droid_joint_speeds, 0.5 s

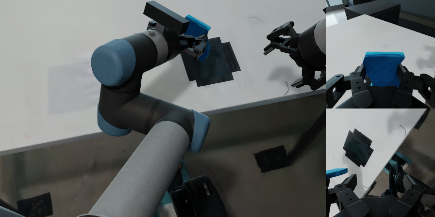R joints -206 -92 102 -111 -71 31, 555 -279 202, 30 22 -93, -76 -53 -37, 85. L joints -213 -62 95 -182 -105 7, 698 -111 184, 56 -66 -50, -75 -66 2, 55. Camera 142 57 860, 48 -9 -87, -18 -98 0

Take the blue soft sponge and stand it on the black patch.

[0.00, 0.00, 0.00, 0.00, 0.00, 0.00, 0.00, -0.05, 0.15, -0.03, -0.29, 0.03, -0.08, 0.81]
